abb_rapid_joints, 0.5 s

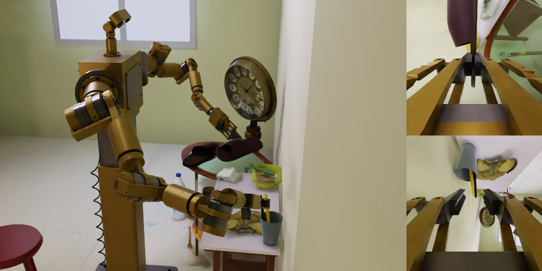R joints -67 33 125 -42 84 115 76, 554 -480 193, 25 83 -49, -97 23 -11, 39. L joints 32 15 20 -115 65 27 -41, 481 257 131, 64 -65 -40, -28 28 -92, 4. Camera 513 -1774 899, -10 93 -34, 99 10 0
T_ROB_R: MoveAbsJ [-67.4,33.2,125.3,-42.2,83.8,115.0,76.3], vmax, fine, tool0;
T_ROB_R: g_MoveTo 39.5;
T_ROB_L: MoveAbsJ [32.2,14.8,20.2,-115.3,64.7,26.7,-41.5], vmax, fine, tool0;
T_ROB_L: g_MoveTo 4.5;

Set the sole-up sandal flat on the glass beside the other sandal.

T_ROB_R: g_MoveTo 40.3;
T_ROB_L: MoveAbsJ [46.6,15.9,17.8,-112.7,61.4,38.9,-39.1], vmax, fine, tool0;
T_ROB_L: g_MoveTo 0.0;
